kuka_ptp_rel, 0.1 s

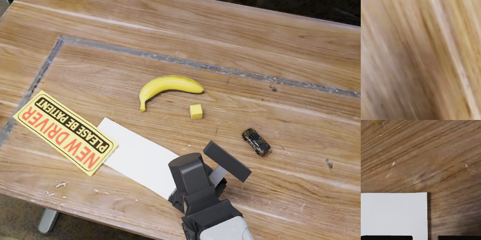R joints 37 119 75 -10 12 55, 395 47 17, 59 18 -78, -25 -89 -39, 0. L joints 37 150 138 -59 2 -31, 451 554 17, 27 17 -95, 90 -39 19, 0. Camera 161 -11 750, 49 13 -86, 25 -97 0

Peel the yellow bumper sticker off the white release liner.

R: PTP_REL {A1 0.23, A2 0.16, A3 3.20, A4 -3.27, A5 0.13, A6 0.23}
L: PTP_REL {A1 -0.13, A2 -1.02, A3 0.50, A4 -1.27, A5 -0.01, A6 -0.19}
